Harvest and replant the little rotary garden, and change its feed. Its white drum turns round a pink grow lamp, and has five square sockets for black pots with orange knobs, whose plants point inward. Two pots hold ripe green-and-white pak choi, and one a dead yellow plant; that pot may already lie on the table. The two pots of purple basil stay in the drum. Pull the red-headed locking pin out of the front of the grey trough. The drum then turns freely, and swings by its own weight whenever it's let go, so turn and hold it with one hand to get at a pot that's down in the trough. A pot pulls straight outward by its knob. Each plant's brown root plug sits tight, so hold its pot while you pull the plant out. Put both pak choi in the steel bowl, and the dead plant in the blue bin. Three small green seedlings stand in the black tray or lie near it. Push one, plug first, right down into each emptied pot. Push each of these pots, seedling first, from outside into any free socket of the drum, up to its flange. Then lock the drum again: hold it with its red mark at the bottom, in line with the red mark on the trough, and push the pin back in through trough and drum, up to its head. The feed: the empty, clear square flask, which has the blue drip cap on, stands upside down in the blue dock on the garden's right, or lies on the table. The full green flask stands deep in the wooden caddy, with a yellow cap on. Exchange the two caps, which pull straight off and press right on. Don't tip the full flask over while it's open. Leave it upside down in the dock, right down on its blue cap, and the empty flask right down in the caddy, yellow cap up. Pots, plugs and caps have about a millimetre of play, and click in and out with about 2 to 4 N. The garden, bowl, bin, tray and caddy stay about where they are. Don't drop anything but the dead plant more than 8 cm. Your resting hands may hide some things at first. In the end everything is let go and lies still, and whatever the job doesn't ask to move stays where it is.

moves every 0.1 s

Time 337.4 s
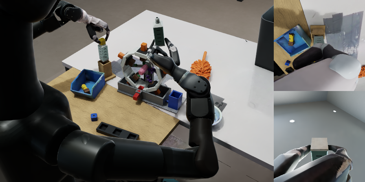C541 R517620453499461592401514505031e539661360 L461660519517597484577497563024e383632477

L500508497
L500509499
L500510501
L500510501
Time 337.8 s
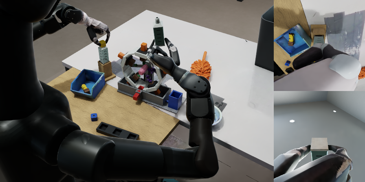C541 R517620453499461592401514505031e539661360 L461662518517597483577498563024e383633476

L499511500
L499509500e502510498
L499505500e503508499
L501502498
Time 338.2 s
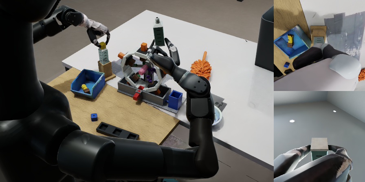C541 R517620453499461592401514505031e539661360 L461664519517597483577497564024e384636476

hold
hold
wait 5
L500506500
L500512500
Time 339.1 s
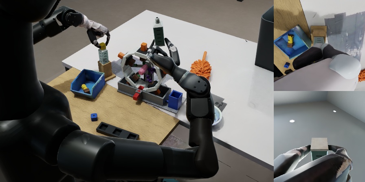C541 R517620453499461592401514505031e539661360 L461666519516597483577498563024e384637476

L500518500
L500521500
L500522500
L500522500
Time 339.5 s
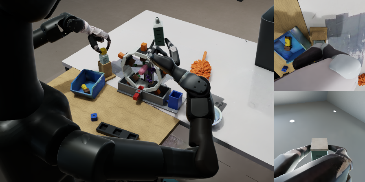C541 R517620453499461592401514505031e539661360 L461672519517597483577498563024e384640475

L500522500e503518495
L499522499e504519494
L501520497
L500518498
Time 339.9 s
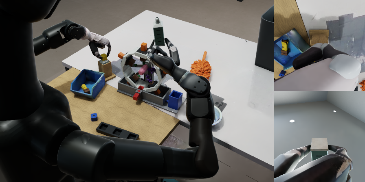C541 R517620453499461592401514505031e539661360 L461681519516597483577498563024e384646473

L500509500
L500503500
hold
hold
L500500501500500500527
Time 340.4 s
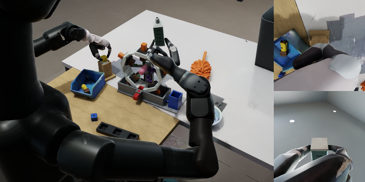C541 R517620453499461592401514505031e539661360 L461682518516597483577498563024e385647472

L500501501501500501527
L500500501500499500517
L501499500500500500505
hold
